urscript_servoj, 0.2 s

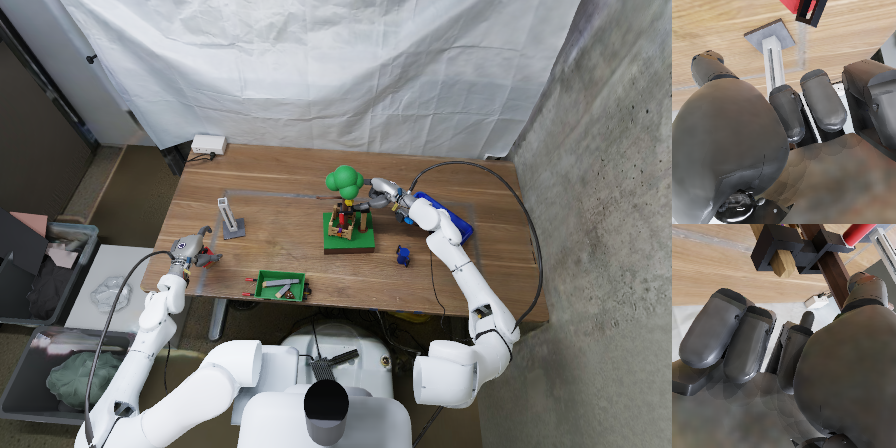R joints -27 -45 -31 -103 1 -7 27, 602 -26 253, -9 73 -68, -99 -12 1, 49, tips -35 -137 237, -31 -197 238, -7 -141 131, 15 -145 126, 32 -145 125. L joints 113 49 -36 -122 19 8 1, 430 452 160, 42 -19 -89, 80 53 27, 82, tips -58 116 239, -58 209 238, -17 134 146, 1 139 144, 16 149 121. Camera -128 5 1299, 51 3 -86, 8 -100 2
servoj([-0.4775, -0.7909, -0.5415, -1.7993, 0.0219, -0.1220, 0.4789]) # right
rq_move(123) # right
set_thumb([-0.035, -0.137, 0.237]) # right
set_index([-0.031, -0.197, 0.238]) # right
set_middle([-0.007, -0.141, 0.131]) # right
set_ring([0.015, -0.145, 0.126]) # right
set_little([0.032, -0.145, 0.125]) # right
servoj([1.9754, 0.8526, -0.6293, -2.1310, 0.3290, 0.1418, 0.0111]) # left
rq_move(36) # left
set_thumb([-0.058, 0.116, 0.239]) # left
set_index([-0.058, 0.209, 0.238]) # left
set_middle([-0.017, 0.134, 0.146]) # left
set_ring([0.001, 0.139, 0.144]) # left
set_little([0.016, 0.149, 0.121]) # left

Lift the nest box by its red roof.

rq_move(114) # right
set_thumb([-0.035, -0.137, 0.236]) # right
set_index([-0.031, -0.196, 0.238]) # right
set_little([0.032, -0.144, 0.125]) # right
servoj([1.9501, 0.8514, -0.6436, -2.0827, 0.2584, 0.1843, -0.0539]) # left
rq_move(29) # left
